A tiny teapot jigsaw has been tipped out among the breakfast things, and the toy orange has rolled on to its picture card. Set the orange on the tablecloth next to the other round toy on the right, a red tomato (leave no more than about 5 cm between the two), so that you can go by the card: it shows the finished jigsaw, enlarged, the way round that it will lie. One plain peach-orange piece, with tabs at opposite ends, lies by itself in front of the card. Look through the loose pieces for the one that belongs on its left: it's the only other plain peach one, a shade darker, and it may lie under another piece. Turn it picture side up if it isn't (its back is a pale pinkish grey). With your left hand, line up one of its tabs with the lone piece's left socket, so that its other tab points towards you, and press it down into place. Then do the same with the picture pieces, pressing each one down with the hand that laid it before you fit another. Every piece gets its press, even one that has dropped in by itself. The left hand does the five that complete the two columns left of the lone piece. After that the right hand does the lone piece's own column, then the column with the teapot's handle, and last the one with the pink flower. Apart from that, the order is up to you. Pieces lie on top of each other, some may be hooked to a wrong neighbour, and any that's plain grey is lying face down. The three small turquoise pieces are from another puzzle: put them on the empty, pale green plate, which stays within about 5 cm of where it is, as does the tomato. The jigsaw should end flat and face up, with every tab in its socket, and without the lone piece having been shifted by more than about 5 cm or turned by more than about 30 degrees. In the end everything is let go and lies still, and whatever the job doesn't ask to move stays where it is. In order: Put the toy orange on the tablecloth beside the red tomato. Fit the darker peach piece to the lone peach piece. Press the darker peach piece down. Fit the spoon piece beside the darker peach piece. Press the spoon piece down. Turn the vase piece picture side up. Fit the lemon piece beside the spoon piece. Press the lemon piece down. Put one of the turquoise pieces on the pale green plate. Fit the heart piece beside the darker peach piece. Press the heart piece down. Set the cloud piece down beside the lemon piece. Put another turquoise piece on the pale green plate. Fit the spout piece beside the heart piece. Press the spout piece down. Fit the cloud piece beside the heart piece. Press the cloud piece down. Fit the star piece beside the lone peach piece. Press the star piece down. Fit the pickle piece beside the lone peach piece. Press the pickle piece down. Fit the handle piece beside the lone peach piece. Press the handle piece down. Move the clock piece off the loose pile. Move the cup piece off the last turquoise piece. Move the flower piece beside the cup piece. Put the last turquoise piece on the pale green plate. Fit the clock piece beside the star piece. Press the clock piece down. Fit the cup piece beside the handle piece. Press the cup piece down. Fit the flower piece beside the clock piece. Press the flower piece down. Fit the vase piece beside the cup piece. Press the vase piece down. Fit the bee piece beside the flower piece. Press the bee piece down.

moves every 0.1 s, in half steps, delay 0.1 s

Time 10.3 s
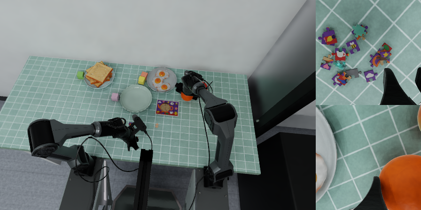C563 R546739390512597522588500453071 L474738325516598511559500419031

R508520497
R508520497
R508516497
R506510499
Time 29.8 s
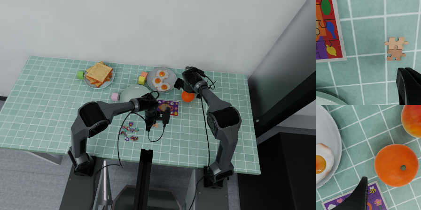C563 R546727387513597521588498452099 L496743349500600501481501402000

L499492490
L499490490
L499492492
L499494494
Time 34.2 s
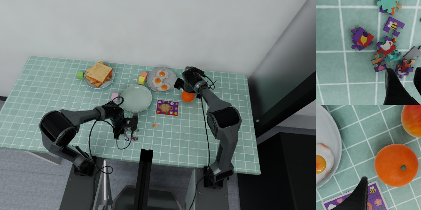C563 R546727387513597521588498452099 L458746339499600499490499401027

L499510494
L499510494
L499512494
L499512494
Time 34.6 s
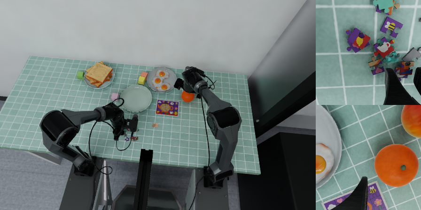C563 R546727387513597521588498452099 L457747338499600499489499401027

L501510494
L502506496
hold
hold
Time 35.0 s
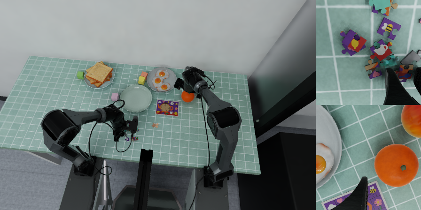C563 R546727387513597521588498452099 L457749337499600499489499401027

hold
hold
L500500500500498500491
L500500500500498500491
L500500500500500500494
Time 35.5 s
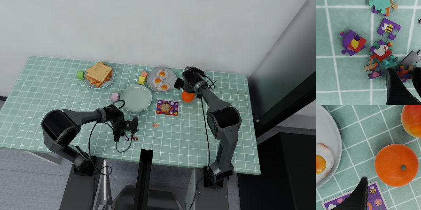C563 R546727387513597521588498452099 L457749337499600499490499401022

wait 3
L500496500
L500492500
L500482500
L500470500
L500460502
L502452504
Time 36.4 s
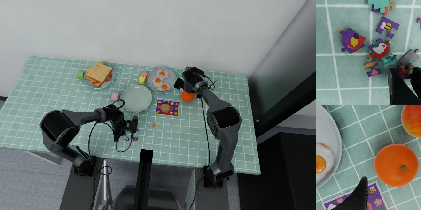C563 R546727387513597521588498452099 L457747337499600499490499401019

L502464504
L500476502
L500486502
L500488502
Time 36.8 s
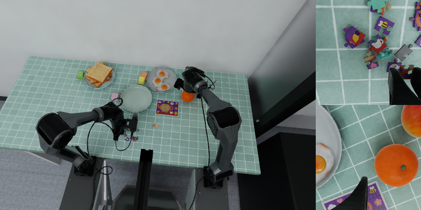C563 R546727387513597521588498452099 L457744337499600499490499401019

L500488502
L500488504
L502490504
L502494502
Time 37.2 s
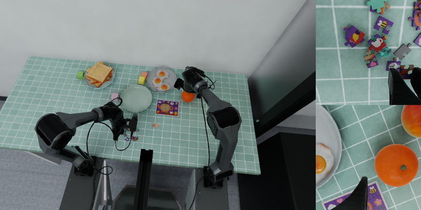C563 R546727387513597521588498452099 L457743337499600499490499401019

hold
hold
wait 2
L516496502500484500500
L535492507500466500500
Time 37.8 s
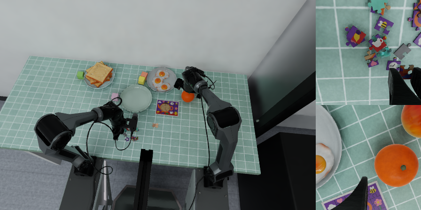C563 R546727387513597521588498452099 L458742337499600499490499401019

L563492510498438498500
L579496510496418500500
L597502508496400500500
L609504507494388499500
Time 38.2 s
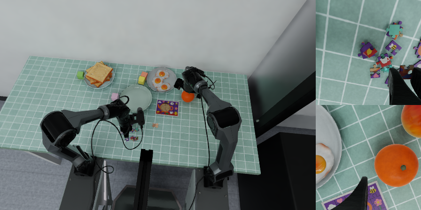C563 R546727387513597521588498452099 L468740340500600501522501402019

L613508509494382499500
L616510511494378499500
L609512507494384499500
L603516506496390498500
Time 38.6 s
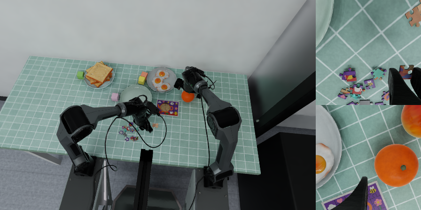C563 R546727387513597521588498452099 L484740342501600501569500428019

L581518504496412500500
L565520504496428500500
L530524501496458502500
L506528499498478502500
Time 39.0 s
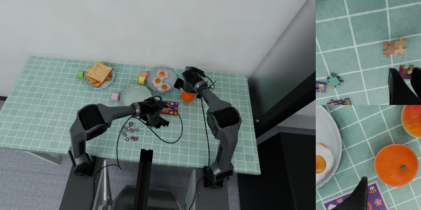C563 R546727387513597521588498452099 L500741343502600501597498476019

L492528499498492502500
L490530499
L492526501
L496520500
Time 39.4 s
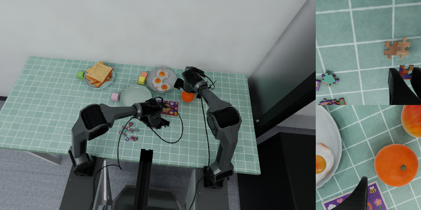C563 R546727387513597521588498452099 L499743342501600500598499481019

L498516500
L498516502
L498516502
L498514502
L498512500
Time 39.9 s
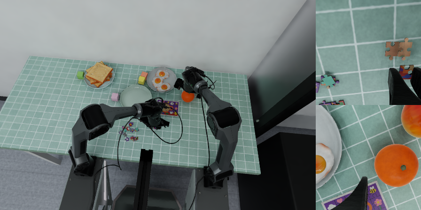C563 R546727387513597521588498452099 L499744342501600500598499481019

L498508500
L498504500
hold
hold
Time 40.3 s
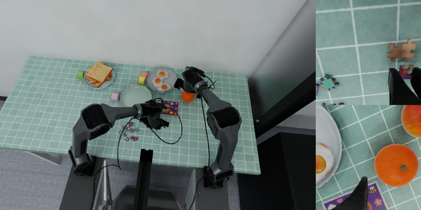C563 R546727387513597521588498452099 L499746342501600500598499481019

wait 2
L496504500
L492510503
L492510503500498500500
L492512503
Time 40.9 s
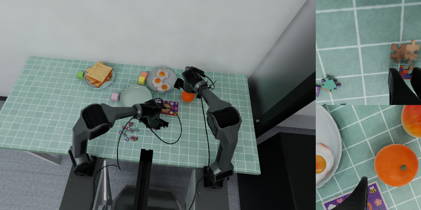C563 R546727387513597521588498452099 L498747343500600500598500482019

L492512501
L494512501
L494512501
L496508500
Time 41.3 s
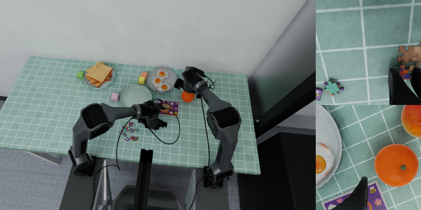C563 R546727387513597521588498452099 L497748343500600500599500483019

L498504500
hold
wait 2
L500500500500500500506
L500500500500500500506
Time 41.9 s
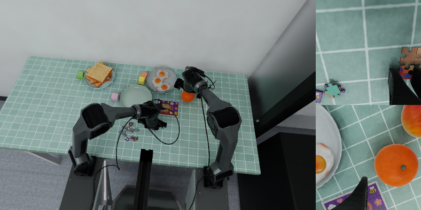C563 R546727387513597521588498452099 L496749343500600500599500483019

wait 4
L500496500
L500490500
L502484500
L506480497
L508480499
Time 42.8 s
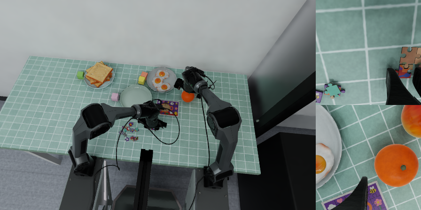C563 R546727387513597521588498452099 L497749343501600500599499483024

L506482499
L504486498
L502486498
L502486498
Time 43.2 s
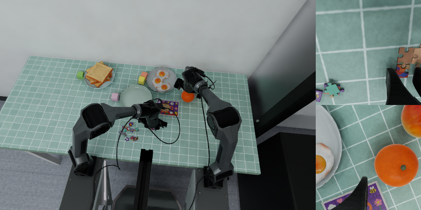C563 R546727387513597521588498452099 L497748343500600500599500483024

L502488500
L504490500
L502494500
hold
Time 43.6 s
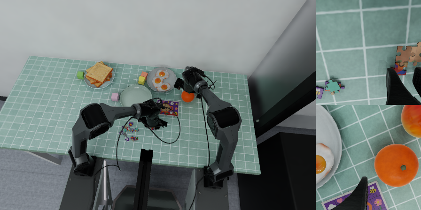C563 R546727387513597521588498452099 L497747343501600500599499483024

hold
hold
hold
L500506498500500500475
L502512496500500500476
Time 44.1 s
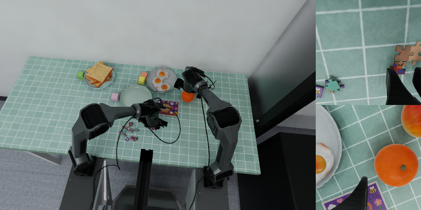C563 R546727387513597521588498452099 L497747343501600500599499483018

L502514496500500500488
L500518496
L498522498
L498524498
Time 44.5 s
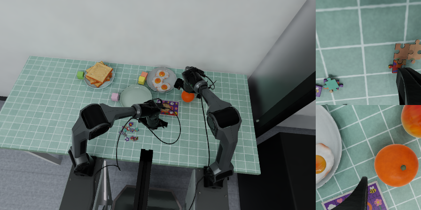C563 R546727387513597521588498452099 L497747343501600500599499483000

L496528498
L496532498
L496534498
L496528498
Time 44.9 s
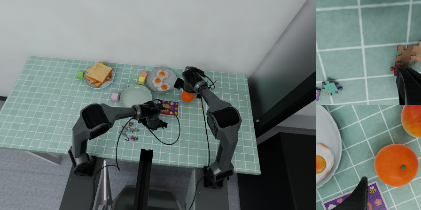C563 R546727387513597521588498452099 L497749342501600500599499483000

L496522498
L496520498
L496520498
L496520498
L496518498
L496518500
L496518498
L496518498
L496518498
L496518498
L496518500
L496518500
L496516498
L496518498
L498508500
L500498500
L500486498
L498476498
L509458491
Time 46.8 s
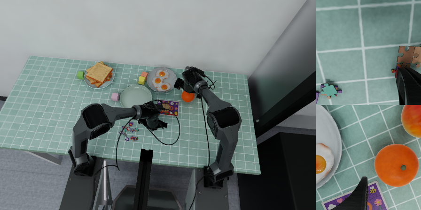C563 R546727387513597521588498452099 L497749342501600500599499483000

L523442484
L521450488
L511466493
L502480500
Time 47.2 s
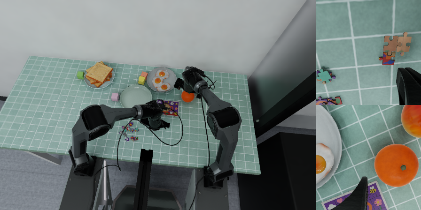C563 R546727387513597521588498452099 L500744340501600500598499483000

L500484502
L502484502
L502488502
L500492500
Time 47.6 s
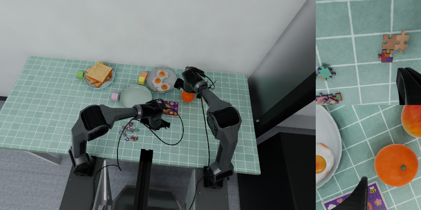C563 R546727387513597521588498452099 L500743340501600500599499483000

L500496500
hold
hold
hold
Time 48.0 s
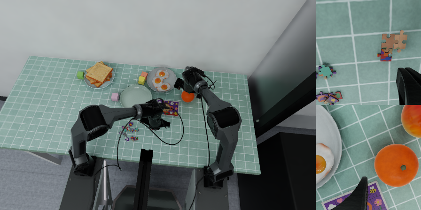C563 R546727387513597521588498452099 L500742340501600500599499483000

L486496497494494499521
L469490493486490497521
L451490489478482496515
L438496484472476497500
L428502479463470494500
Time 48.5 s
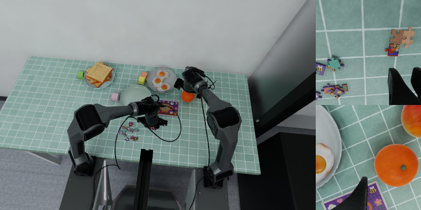C563 R546727387513597521588498452099 L497740340502600496599497488020

L419504476457464492500
L417506474455458490500
L419506474453454489500
L421510474452446487500
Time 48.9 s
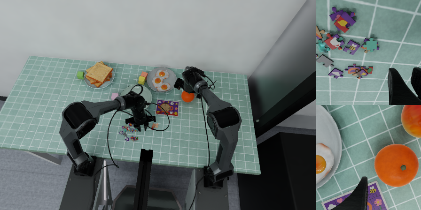C563 R546727387513597521588498452099 L484740337508597477599493508020

L421510474450440485500
L429512475452438485500
L437512476456438484500
L450514481458442486500
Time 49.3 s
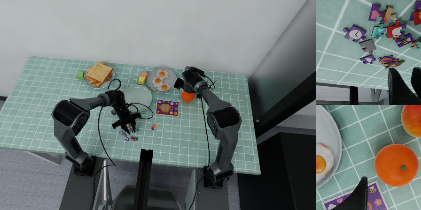C563 R546727387513597521588498452099 L470741333528586458589494546020

L456518482460444486500
L477518486473464489500
L491522487483482494500
L501516490492494497500
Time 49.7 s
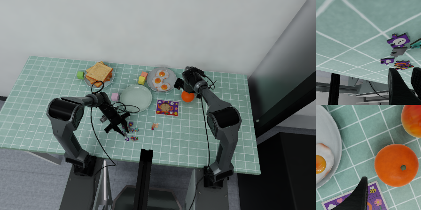C563 R546727387513597521588498452099 L463743331544577454573498568020

L501512492494496499500
L501510494494496499500
L499510494496496498500
L499510494
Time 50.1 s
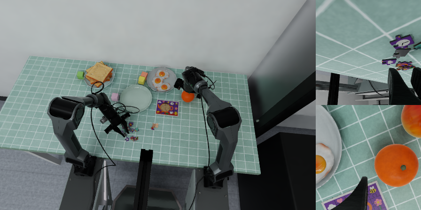C563 R546727387513597521588498452099 L464744331545576453573499568020

L499508494496496500500
L500508496
L500504498
hold
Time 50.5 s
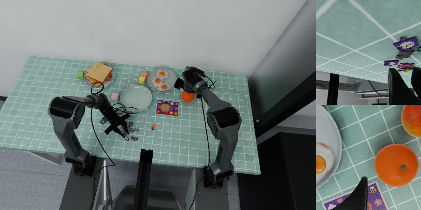C563 R546727387513597521588498452099 L464744330546575453572499569020

hold
hold
L500506502
L500512502500496500500
L500512502
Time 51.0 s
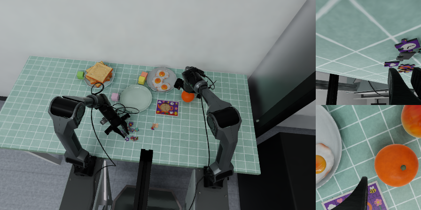C563 R546727387513597521588498452099 L464745330546575453572500570020

L500512502
L500510500
L500510500
L500508500
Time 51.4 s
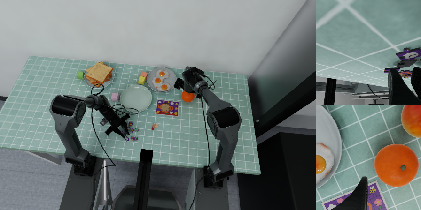C563 R546727387513597521588498452099 L464747330547575453570500571020

L500504500
hold
hold
hold
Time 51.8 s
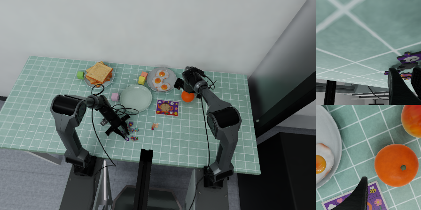C563 R546727387513597521588498452099 L464748330547575453570500571020

L500502500500502500492
L500502500500500500492
L500502500500500500495
hold
hold
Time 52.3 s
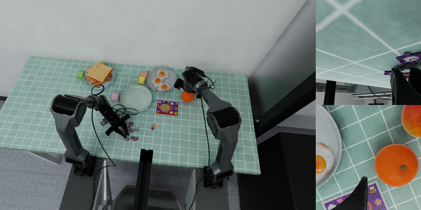C563 R546727387513597521588498452099 L464748330547575453570500571014

hold
L500496500
L500492500
L500482500
L500472500
L500460500
L500450500
L500460500
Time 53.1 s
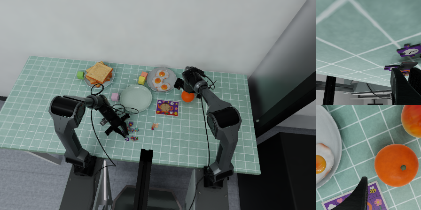C563 R546727387513597521588498452099 L464745330547575454570500572014

L500472500
L500482500
L500484502
L500486502
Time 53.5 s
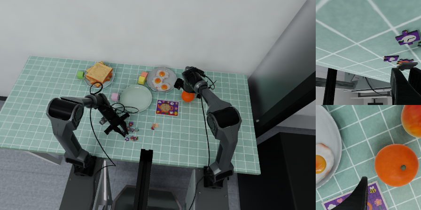C563 R546727387513597521588498452099 L464743330547575453570501572014

L500488502
L500494502
hold
hold
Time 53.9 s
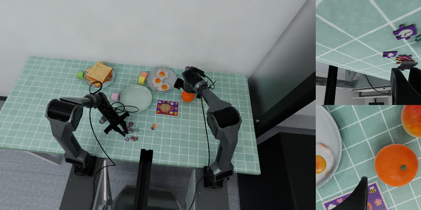C563 R546727387513597521588498452099 L464741330547575453571500571014

hold
L505494506520500498500
L511486511542498496500
L516488517562498496500
L522492520572500497500
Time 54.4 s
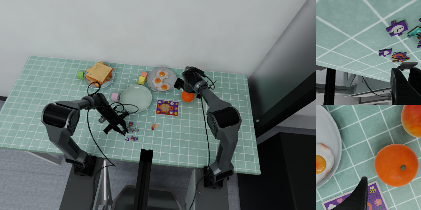C563 R546727387513597521588498452099 L464740331548578460570494571014

L527496527578502498500
L529498531582504498500
L530500535583506502500
L528500537581508504500
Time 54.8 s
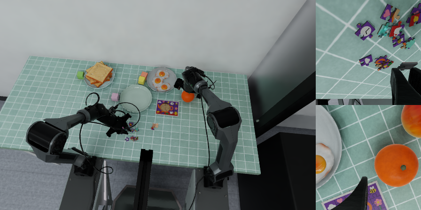C563 R546727387513597521588498452099 L468738334548587497573462557014

L528500541579510510500
L528502543578512514500
L528502543576514521500
L526504544575514527500
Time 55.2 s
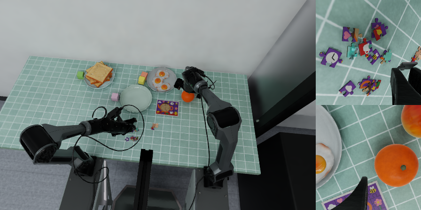C563 R546727387513597521588498452099 L474739340546584530579446530014

L520512542572512537500
L514514541573510543500
L512514539571508549500
L516510539573506549500
